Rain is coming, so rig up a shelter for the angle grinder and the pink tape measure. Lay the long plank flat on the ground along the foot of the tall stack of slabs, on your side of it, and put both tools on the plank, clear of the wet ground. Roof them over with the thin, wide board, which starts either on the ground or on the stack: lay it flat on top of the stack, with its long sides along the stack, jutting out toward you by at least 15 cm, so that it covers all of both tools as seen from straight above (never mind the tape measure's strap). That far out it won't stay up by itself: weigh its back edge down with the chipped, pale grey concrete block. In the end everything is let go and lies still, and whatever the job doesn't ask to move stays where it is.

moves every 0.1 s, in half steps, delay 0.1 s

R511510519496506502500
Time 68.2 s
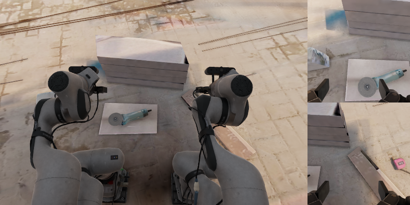C561 R570695372502587550600501496089e553649221 L424699375502589546600499499089e441647225

R522520541492510506500
R537554570487522511500
R553584594481530515500
R559618605475538517500
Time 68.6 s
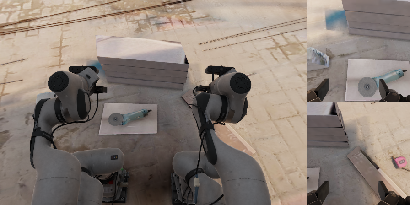C561 R572700378502588547599504489089e554642230 L424699375502589546600499499089e441647225

R563640609471542519500
R565654607469544520500
R565660605469544518500
R563662603471546515500
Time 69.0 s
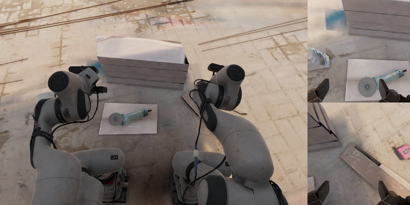C561 R578722390500594534594511469089e555627256 L424699375502589546600499499089e441647225

R563662603471546511500
R561664603470546509500
R559664603472546509500
R557662603474546507500
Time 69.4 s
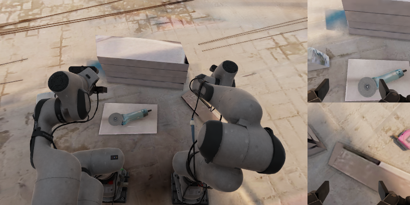C561 R585746401500598520584510447089e558622289 L424699375502589546600499499089e441647225

R557660603474544505500
R553646598476540503500
R549632592480538503500
R540610578484532503500
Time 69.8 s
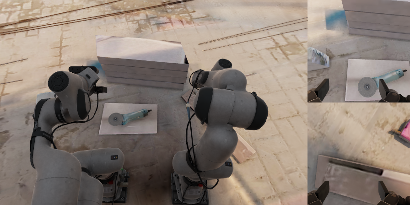C561 R591768412501600507572505431089e559629318 L424699375502589546600499499089e441647225

R533590566486528503500
R527564553488522503500
R520544541490518502500
R515522529492512502500
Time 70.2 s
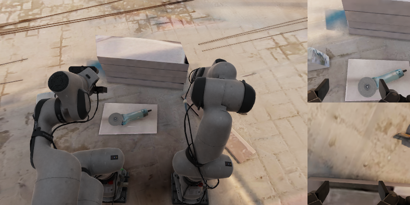C561 R595781419502600502564500423089e560638333 L424699375502589546600499499089e441647225

R511506517494508504500
R509498512496506504500
R506494508498506504500
R504492504
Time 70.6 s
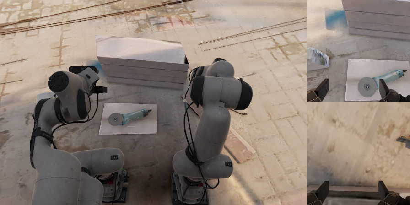C561 R596783421501600500563499422089e561641336 L424699375502589546600499499089e441647225

R504494504
R504494502
R504494502
R504494502
R502494504
R502494504
R502494504
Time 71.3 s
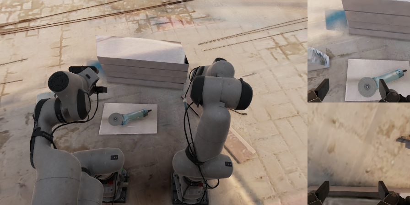C561 R596783421501600500562500422089e561641336 L424699375502589546600499499089e441647225

R502496502
R502496502
R502496502
hold
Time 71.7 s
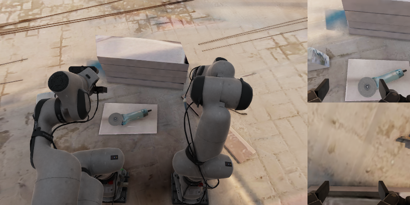C561 R596782421500600500562500421089e561641336 L424699375502589546600499499089e441647225

hold
hold
hold
hold
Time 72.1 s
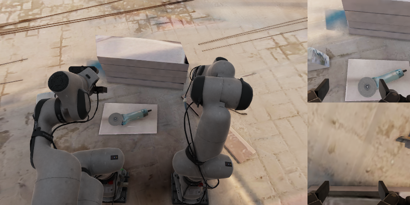C561 R596782421500600500561500421089e561641336 L424699375502589546600499499089e441647225

hold
hold
hold
R498524498 L512506501498502500500
R496544496 L524514503498504498500
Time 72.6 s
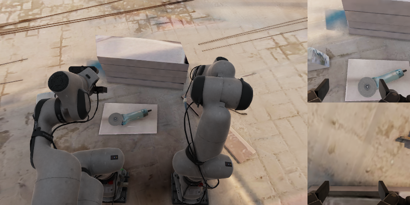C561 R596782421500600499561500421089e561641337 L424699375502589546600499499089e440647225

R492564494 L544524506496508498500
R488576499 L565534511494510496500
R478566497 L587542516494514494500
R470550491504496498500 L601550521494516494500
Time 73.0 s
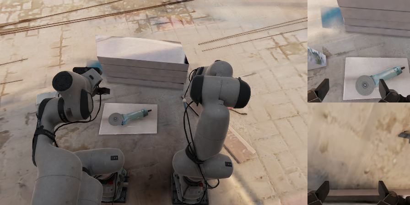C561 R595791419499600497560498420089e561644340 L430703375504590543600498494089e439645227

R461526486506494498500 L609554523492516492500
R455508478506492498500 L613558522492516492500
R442498465506488500500 L615558522492514492500
R432492453506484500500 L615558522492514490500
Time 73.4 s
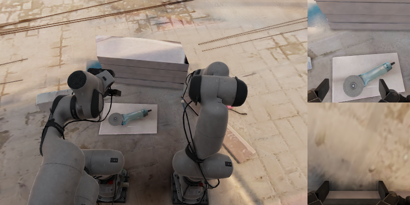C561 R591796418500600498562498422089e560646341 L444711377510592538599496485089e434640232

R417490440504478500500 L615560520492514490500
R406488431504474500500 L615560520492516490500
R402488427502472500500 L615560520492516490500
R404488423502470500500 L615560522490516491500
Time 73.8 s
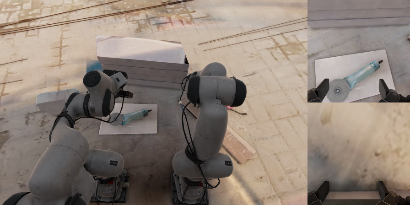C561 R581796413500600499567499426089e557643339 L460720379517593533597491476089e430633242

R408484422502470500500 L615558522490516491500
R412480422502472500500 L617556524492516490500
R441448443502478500500 L620554528492518490500
R468420462502486500500 L620556528492520490500
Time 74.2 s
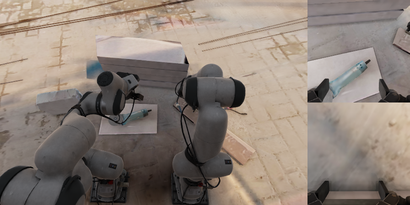C561 R571795406500600498575499434089e555639334 L475729381523593528594486470089e429627256

R499394470504492500500 L618556528492520490500
R521376469504496500500 L618556530494520490500
R558400427508500504500 L618558530494520490500
R585428388510500507500 L618558532494520490500
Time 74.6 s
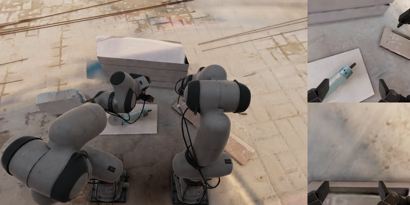C561 R572782405498600500575501434089e556632325 L490738383529593522590481462089e432622272

R605462351512500509500 L616560534494520490500
R612480334515498513500 L612562537495520488500
R610486334519498511500 L610566541495520488500
R606486341521498511500 L606568543495520488500
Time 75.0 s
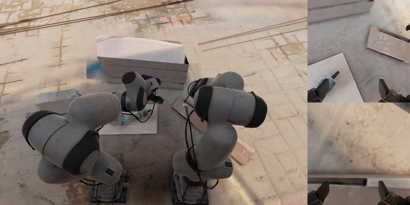C561 R590779385491600504573509432089e561627313 L506747385536592516585475454089e439621289

R605486345521498511500 L604570547497520488500
R605486349520498509500 L605572551497520488500
R605486351520498509500 L601572555499520488500
R601488351521498511500 L597574557500518490500
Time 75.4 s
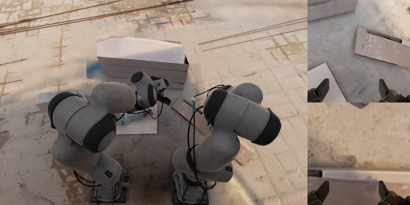C561 R609779363485598512570519432089e566624303 L519757389542590509579469447089e449624304

R599488353519498513500 L591572556500518490500
R599488355519498513500 L589568552499516488500
R599490363519498513500 L582562546499516488500
R602490373519498513500 L576554544499514488500
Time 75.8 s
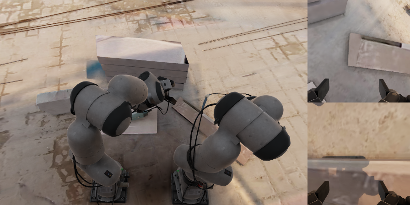C561 R625778341478595520567530432089e572624297 L530767395546589506574466442089e458631317

R596496385515498511500 L566546541499512488500
R593504393510496509500 L560538537497512488500
R576510412508496508500 L554530529497510488500
R563514429504496506500 L547524526498510490500
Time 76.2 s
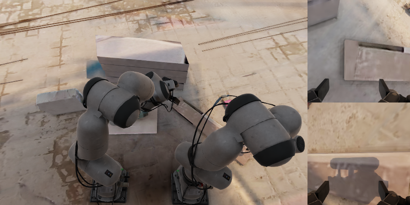C561 R639776324473592528564539434089e578626296 L536775400548587503570464438089e464637325

R547514446502496504500 L541516520500508490500
R538512456502496504500 L535510516500506492500
R525510471 L529502511500504492500
R515508481 L522496507498504492500
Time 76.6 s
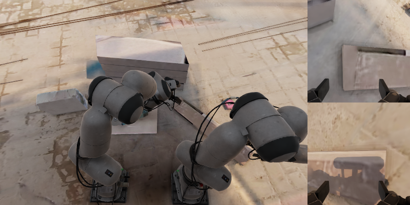C561 R645777317470591530563542435089e583628299 L540778402550587502568463437089e466640329

R505506488 L518494503498502494500
R502504492 L514492503498502494500
R500504492 L514492501500502494500
R500502494 L514492501500502494500
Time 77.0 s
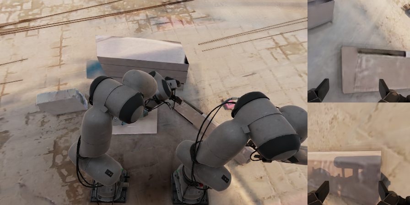C561 R646777317470591529563542435089e585629300 L540778402550587501567462437089e466641330

R500502492 L514492501500502494500
R500502492 L514492501500502494500
R500502492 L512492501
R498502492 L510494500
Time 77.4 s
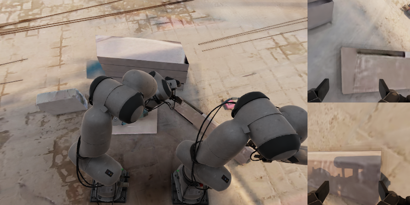C561 R646777317470591529563542435089e585629300 L541778402551586502567462436089e466641330

R498502492 L508494500
R498502492 L508496500
R498502494 L508496500
R498502494 L508496500
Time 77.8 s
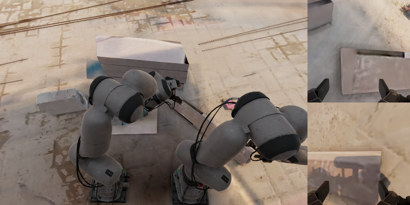C561 R646777317470591529564542435089e585629300 L541778402551586502567461436089e466641330

R498502494 L508496500
R498502496 L510494500
R498502498 L508496500
L506496500
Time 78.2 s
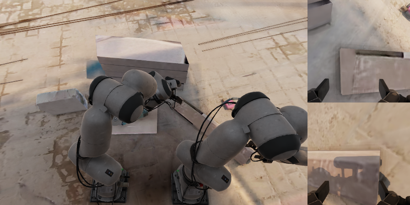C561 R647777316470591529564542436089e585629300 L542777402552585501566461436089e466641330

hold
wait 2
R502518494 L514514499498502500500
R507538488500504500500 L526532499498504500500
R504556492 L528552497
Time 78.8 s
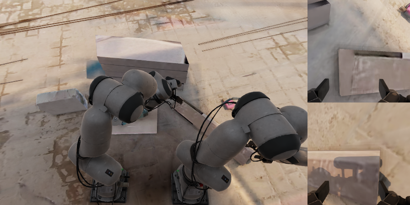C561 R647778316470590530564543436089e586630301 L542778402552585501566460436089e466641331

R500570496 L524566495
R498564506 L520562497
R501556512496498496500 L516550499
R507536512496498496500 L512530505
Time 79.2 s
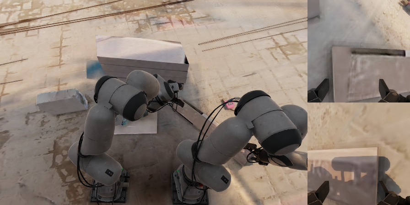C561 R644787315469590532562544435089e591633305 L546787400553585497564458435089e469646335

R510520507 L506514508
R514508503 L502504510
R516504501 L498500510506498502500
R516502501 L496500508
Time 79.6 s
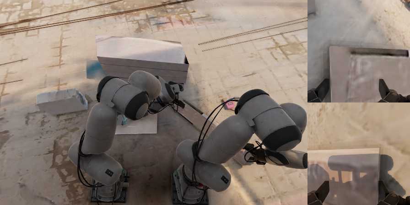C561 R644789316469590531562544435089e592635307 L548788400553585497564458435089e470648336

R514504503 L496502506
R514504503 L496502506
R514504503 L496502504
R514504503 L496502504
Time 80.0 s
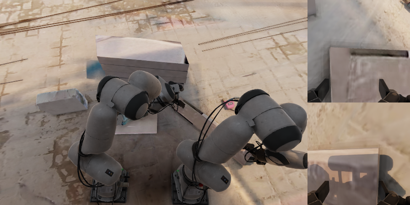C561 R644789316469590531562544435089e592635307 L548788400553585498564458435089e470648336

R514504503 L496502504
R512504503 L496504504
R510504502 L494504506
R506504502 L496504504
R504502500 L496502502
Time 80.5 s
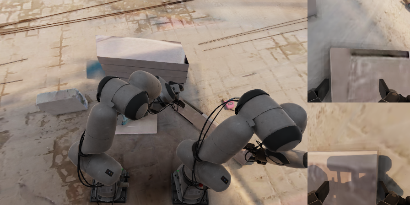C561 R645789316470590531563543435089e592635307 L548788400553585499564459435089e470648336

R504502500 L496502502
R504502500 L496502502
R504502500 L496502502
R504502500 L496502502
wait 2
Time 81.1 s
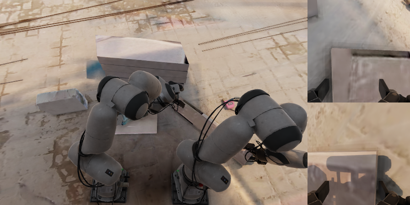C561 R645789316470591530563542435089e592635307 L547788401553585500564460435089e470648336

hold
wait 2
R496500504 L502500494
R490500508 L509500490
R483500515 L515500483
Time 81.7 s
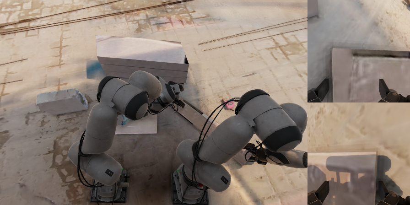C561 R645789317471591530564542435089e592635307 L548788400552585500565460435089e470648336

R477498519 L519500479
R471496521 L523498477
R467494524 L525496475
R463488524 L529492473
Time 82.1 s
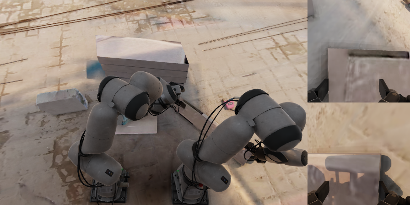C561 R645790318471591529564541435089e592635308 L549789400552585501565461435089e471648336

R457482528 L532488468
R455474530 L534482468
R454468532 L534474466494502498500
R452446534504500506500 L534454466494502496500
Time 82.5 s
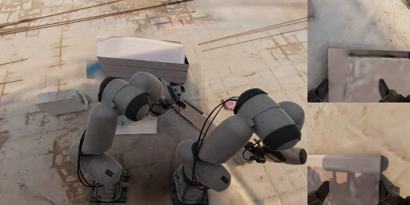C561 R645791318473592528564539434089e591634307 L549789399551586502565463434089e471648335

R448428535506498506500 L534434466494502496500
R429416554506494508500 L511422473494498496500
R411414570508492508500 L483414479492494498500
R407428569508492508500 L481426475492496498500
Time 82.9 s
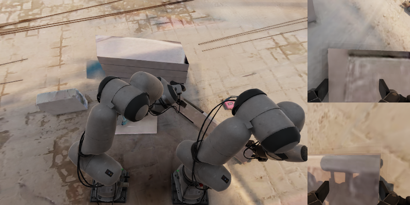C561 R645784321474593527565537434089e587631305 L548784401551586505567463435089e470646334

R394446577508488510500 L463442476490494498500
R386462582506486510500 L455456474488494497500
R376474588504484510500 L447466477488492495500
R391478573504488510500 L470468469488496495500
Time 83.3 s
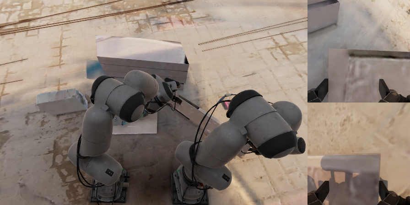C561 R639780329473592527567538437089e581628302 L539781405550586508571465438089e466642332

R390478578504486508500 L473466471490496493500
R388478580504486510500 L475462473492496490500
R380476590506484510500 L467462478492496490500
R373476596506484510500 L459462482492496490500
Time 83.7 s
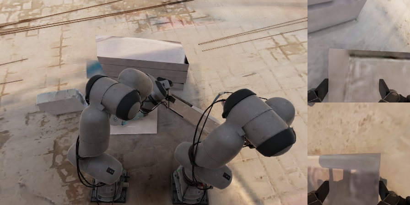C561 R630781338471593524572537441089e577627302 L525782408548587511576465444089e461640332

R367476601506484510500 L457460484492494490500
R367476599506484510500 L459460484491494488500
R386476576506488510500 L491460474491498488500
R385476572505490512500 L495460472491500486500
